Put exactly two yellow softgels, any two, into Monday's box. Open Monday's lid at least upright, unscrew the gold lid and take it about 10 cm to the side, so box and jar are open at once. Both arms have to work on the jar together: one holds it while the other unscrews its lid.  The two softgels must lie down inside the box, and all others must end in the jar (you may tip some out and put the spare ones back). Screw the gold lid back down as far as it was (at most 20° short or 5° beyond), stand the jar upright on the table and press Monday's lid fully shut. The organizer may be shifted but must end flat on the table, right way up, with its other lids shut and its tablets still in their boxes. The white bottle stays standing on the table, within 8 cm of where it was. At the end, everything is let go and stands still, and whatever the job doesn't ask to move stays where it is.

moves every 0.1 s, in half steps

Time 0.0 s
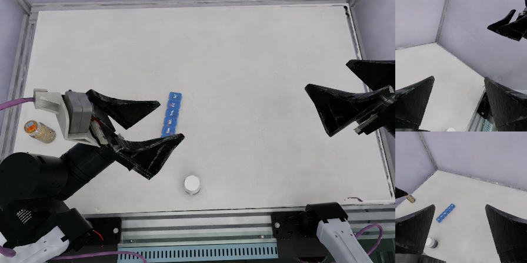C573 R551588301444503583582517554088 L490606290578483561552462423088

L499520514491498509490
L497540530480494518490
L495574554464490535492
L491594571451486543500
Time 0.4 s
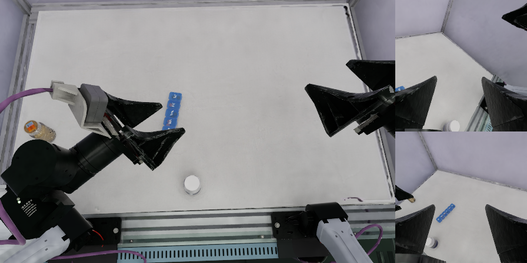C573 R551588301444503583582517554088 L490615295576499565559459430079

L486602581442484552500
L486614583438484556500
L484624583434484560500
L480632582433484564500
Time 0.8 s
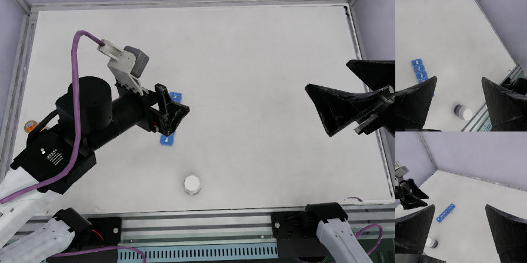C573 R551588301444503583582517554088 L490633309565537566575458449079

L474632580433484564500
L469626583437484564500
L465626585437482566500
L461630585437482568500
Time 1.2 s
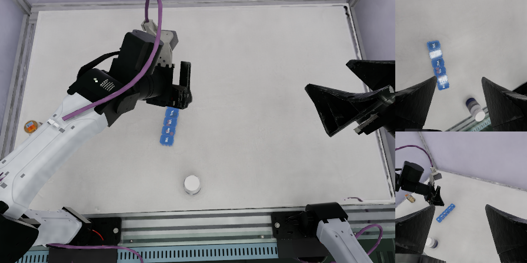C573 R551588301444503583582517554088 L489658325539579547591472471079

L458624578437482566500
L455618572437482564500
L453604548450486553500
L453590525459488544500
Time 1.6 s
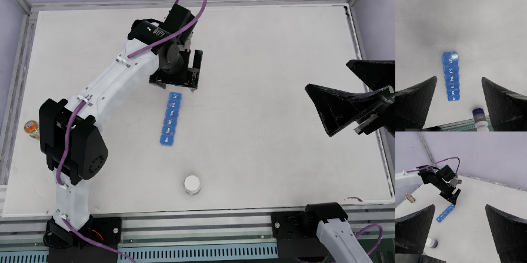C573 R551588301444503583582517554088 L488680339512596524598492483079

L454568493473494529500
L465546490486496517500
L474518495497496508500
L478506500499496506500
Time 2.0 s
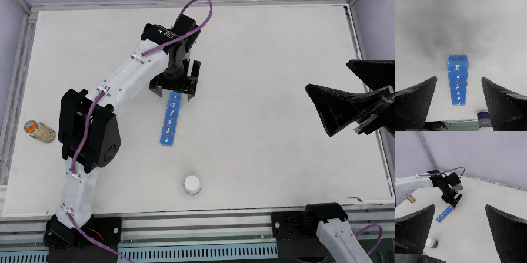C573 R551588301444503583582517554088 L485690337503599514599499485079

L483492504
L485486509
L485488509
L485486509
L487488507
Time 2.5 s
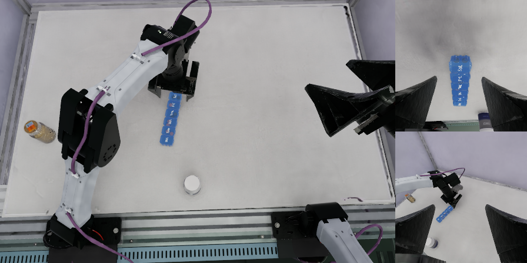C573 R551588301444503583582517554088 L484690338502599514599500486079

L491488505
L496488502
L500488500
L502488498
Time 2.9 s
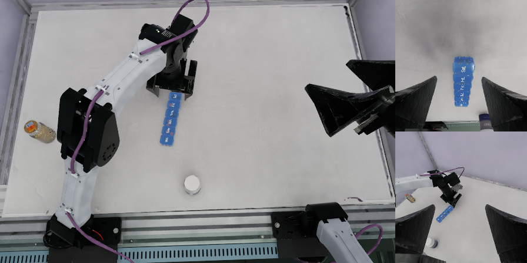C573 R551588301444503583582517554088 L483690338501599514599501486079

L502488498
L502488498
L502488500
L502490500
L504492502
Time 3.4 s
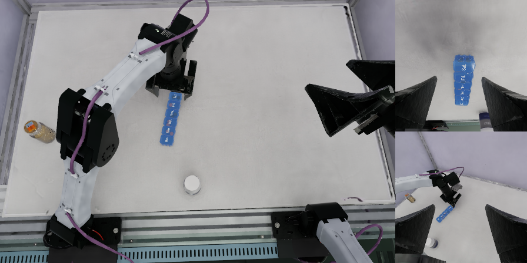C573 R551588301444503583582517554088 L482689338501599514599501486079

L504494502
L504498502
hold
hold
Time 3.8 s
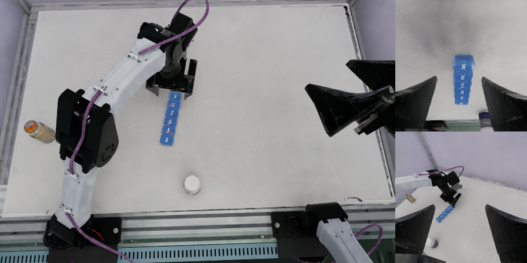C573 R551588301444503583582517554088 L483688338501599515599501486079

hold
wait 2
L508504501
L516506502500502500500
L514518501
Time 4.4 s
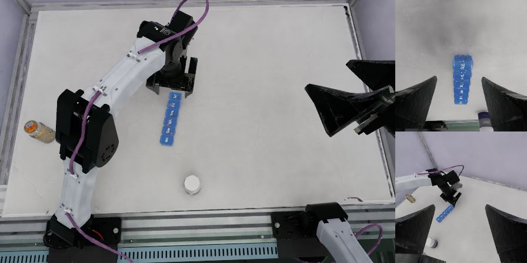C573 R551588301444503583582517554088 L483687339502599517599500487079

L510534497
L505552494
L505562494
L501572490494502503500
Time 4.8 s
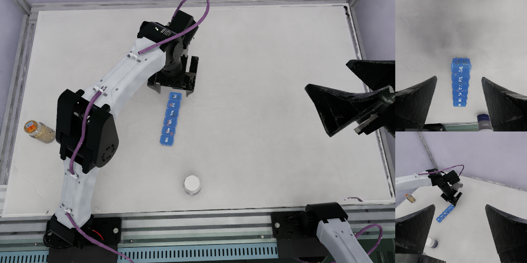C573 R551588301444503583582517554088 L484688340503598518599500487079

L501576490494502503500
L501568490494502503500
L501556492494502503500
L501548492494502503500
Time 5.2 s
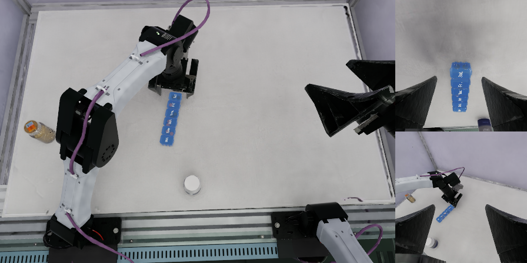C573 R551588301444503583582517554088 L484691340503598519599499487079

L499548488492502503500
L499548486491502505500
L499548486491502505500
L497544486491500505500
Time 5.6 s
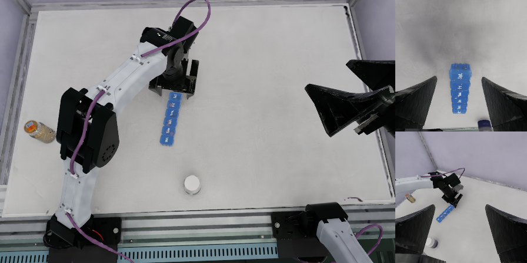C573 R551588301444503583582517554088 L484693340503598518599500486079

L497538488491500505500
L497524494494500503500
L498506500
L500496502
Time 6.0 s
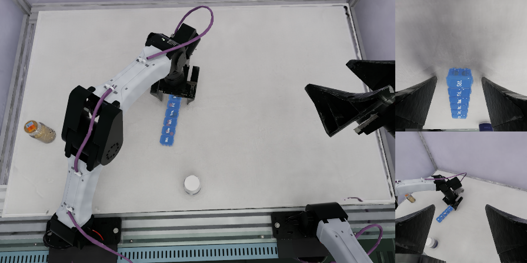C573 R551588301444503583582517554088 L484698338501599514599501486079

L500494502
L502492502
L502492502502500498460
L502492500502500498460
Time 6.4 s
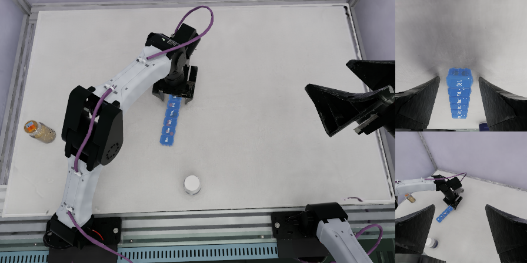C573 R551588301444503583582517554088 L484698338501599515599501486055

L502494500502500498462
L500494500502500500489
L500494500502500500490
L500494500500500500491
L500494500
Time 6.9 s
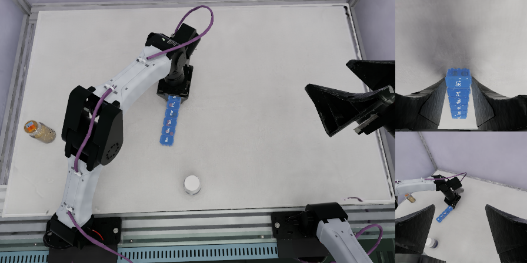C573 R551588301444503583582517554088 L484698338501599515599501486040

R482520502500494498460 L494470503
R463542504500488496460 L487446505
R435576509501480490460 L446452521
R418590512505476488460 L408458539502498498490
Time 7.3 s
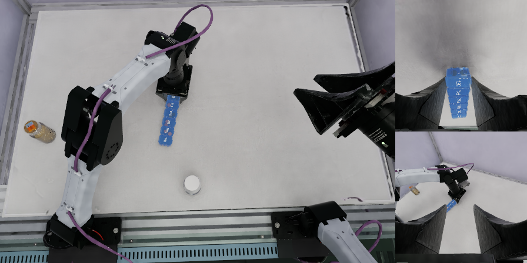C573 R544599301436510576577518562039 L482696339500599513599502486040

R406598519510474485460 L376472554
R401602524514472485469 L360476556
R396600530517472488491 L393484542504502496490
R390602533517470490500 L433492529507508495490
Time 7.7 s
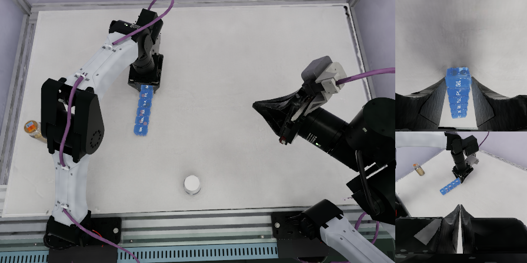C573 R527622302424520562565514575000 L461697346497599513600503492040

R386600533519468492500 L476502516507510495490
R382594532521466492500 L499508510507512495490
R378590530521462494500 L505506509505510494490
R375586526522460498500 L507504507505508494490
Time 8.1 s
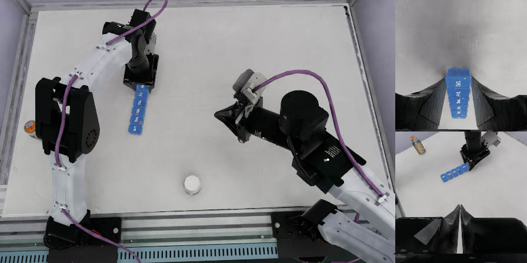C573 R510647306417531547552510585000 L459698347499599514599503490040

R369584521522456500500 L507504507502506496490
R368588517520454500500 L508504505502506496490
R366586515518452500500 L508504505502506496490
R366582517518452502500 L505504507502504496490
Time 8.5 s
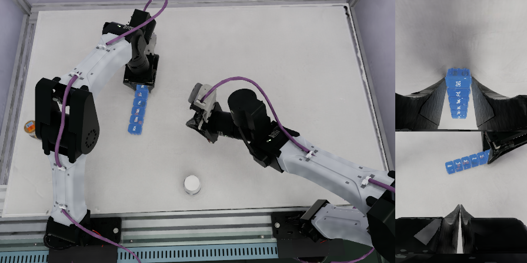C573 R492672308413540529534508594000 L459698347499599514599503489040

R369556519519456506500 L508504505502504496490
R373536519521460510500 L508504505
R388520515521470514500 L506504505
R398512514518478516500 L506504505
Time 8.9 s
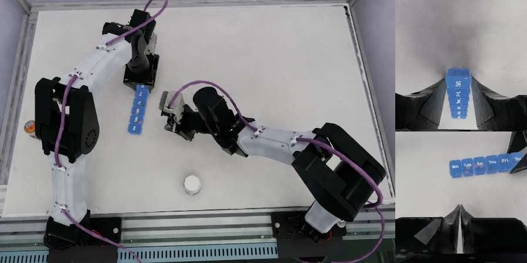C573 R476687311411542515519505598000 L459698347499599515599502488040

R416504512515486516500 L506504505
R427498511513490513500 L506504505
R447480511511494513500 L506504505
R463470510511496513500 L506504505
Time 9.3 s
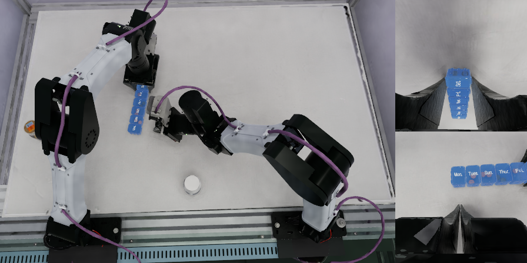C573 R469692311410541512515504599000 L459698347499599515599502488040

R475464510509496513500 L506504505
R479466510509498511500 L506504505
R481468510507498511500 L506504505
R481470508507498509500 L506504505
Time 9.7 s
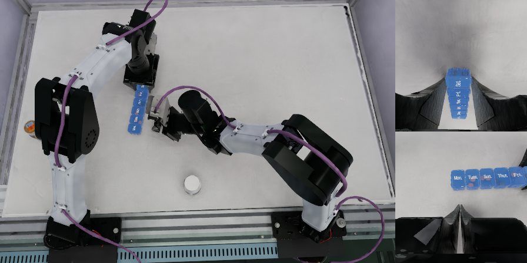C573 R468691311409540512515503599000 L459698347499599515599502488040

R483472508507498509500 L506504505
R490482503503498506500 L506504505
R494492499 L506504505
R498498496 L506504503
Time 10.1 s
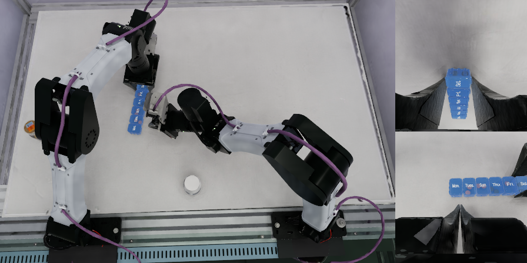C573 R466688313408536513515500599000 L459698347500599515599502488040

R498500496 L506504505
R500502496 L506504505
L504504504
L504504504
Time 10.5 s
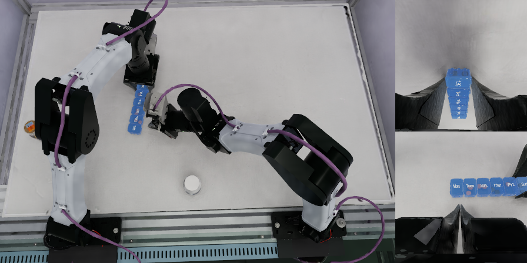C573 R466687312407535513514500599000 L459698347500599515599502488040

L504504504
L506504503
R493512493 L506504503
R487522489 L504504504
R483528488 L504504504
R484530494 L504504504
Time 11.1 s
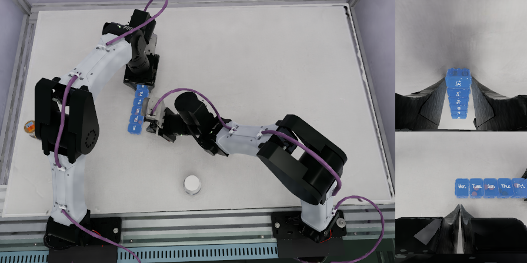C573 R464691310407536510511501599000 L459698347500599515599502488040

R487526505 L504504502
R489520513502506500500 L504504504
R492510515502508500500 L504504502
R497504514502508500500 L504504502
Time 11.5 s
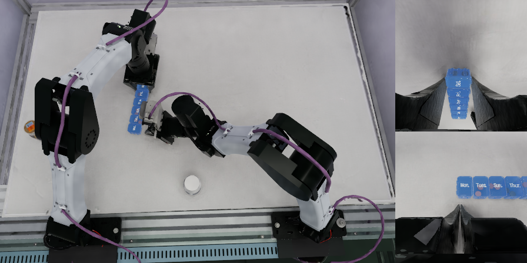C573 R462694309407536509510501599000 L459698347500599515599502487040

R499500512502508500500 L504504502
R499498512502508500500 L504504502
R501498512502506500500 L504504502
R501500510502506500500 L504504502
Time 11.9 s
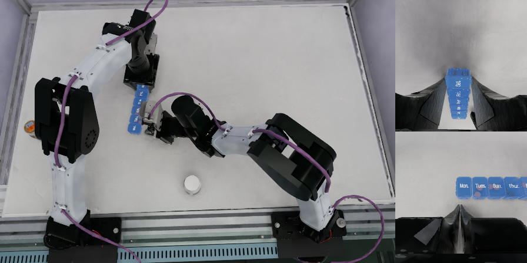C573 R462694310407536510511500599000 L459698347500599515599502487040

R501500510 L504504504
R501500508 L502504504
R502502504 L504504504
L504504502
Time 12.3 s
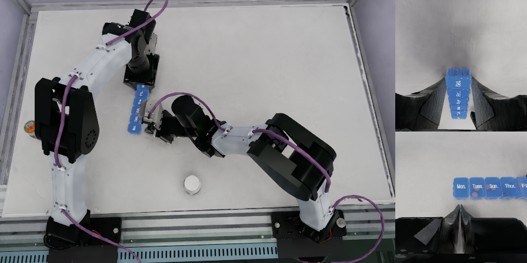C573 R462694311407536512513500599000 L459698347500599515599502487040

L504504502
L504504502
L504504502
L504504502
L502504502
R498502502 L502504502
R495504506 L502504502
R491504505 L504504502
R487500505 L504504502
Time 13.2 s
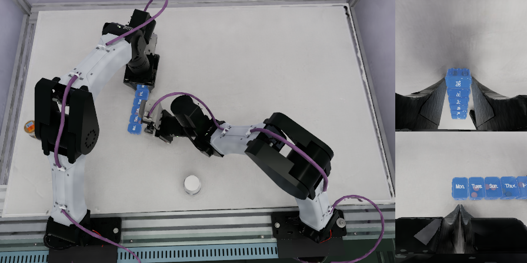C573 R461695311408536513513500599000 L459698347500599515599502487040

R488498503 L504504502
R490498501 L504504502
R490500499 L504504502
R490502497 L504504502
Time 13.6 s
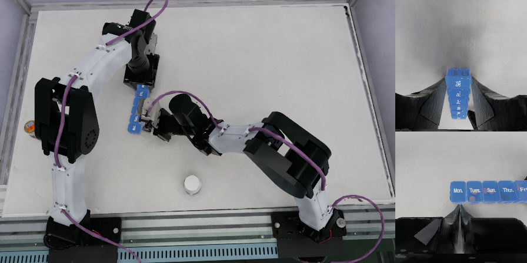C573 R460694312407535513513499599000 L459698347500599515599502487040

R492502497 L502504502
R494502495 L502504502
R494502495 L502504502
R496502496 L504504502
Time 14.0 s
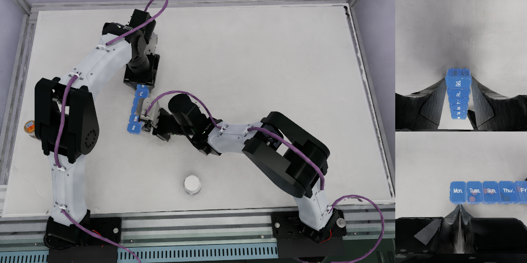C573 R460694312407535513514499599000 L459698347500599515599502486040

R494502495 L504504502
R496502496 L504504500
R496500496 L502504502
R498500496 L502504500
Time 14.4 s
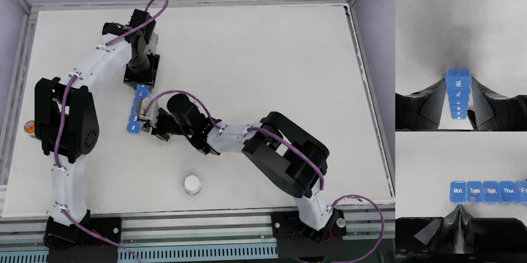C573 R459694312408536513514500599000 L459698348500599515599502485040

R498500496 L502504500
L504504500
L504504500
R500496498 L502504500
R500494500 L502504502
R500492500 L502504502
R500490500 L502504500
R500488500 L502504500
R500484500 L502504500
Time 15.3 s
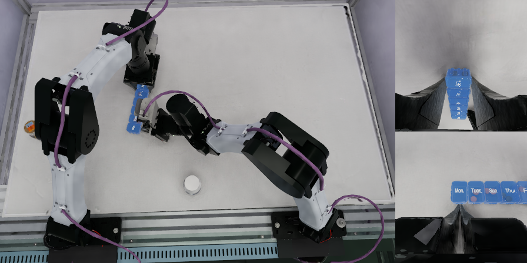C573 R459695312408536513514500599000 L459698348500599515599502485040

R500482500 L502504500
R498480500 L504504500
R498476500 L504504500
R498472500 L502504500
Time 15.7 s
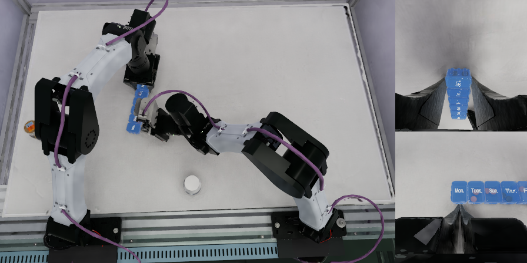C573 R459695312408537512514500599000 L459698348500599516599502485040

R498468500 L502504502
R498464500 L502504500
R496460500 L504504500
R494456499 L504504500
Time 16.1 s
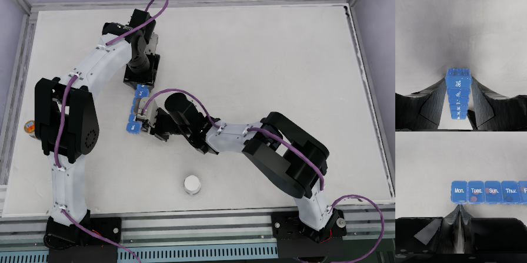C573 R459695312408538512514501599000 L459698348500599516599502485040

R492452499 L502504500
R490448499503500506500 L502504500
R490448499503500506500 L502504500
R490448499505500509500 L502504500
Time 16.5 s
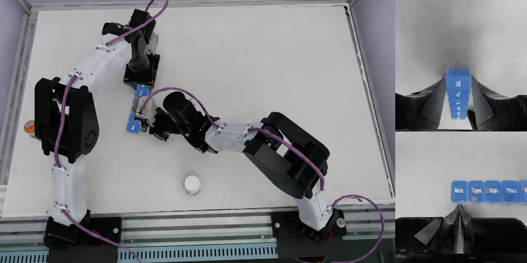C573 R459695312409540512514502599000 L459698348501599516599502485040

R492448499505500509500 L502504500
R490448501505500509500 L502504500
R490448501505498509500 L502504500
R490448499505498509500 L502504500
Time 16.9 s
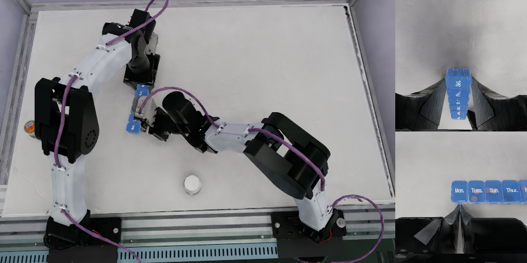C573 R459694312409540512514503599000 L459698348501599516599502485040

R492450501507498511500 L502504500
R492458501507498509500 L504504500
R494476501505498507500 L504504500
L502504500
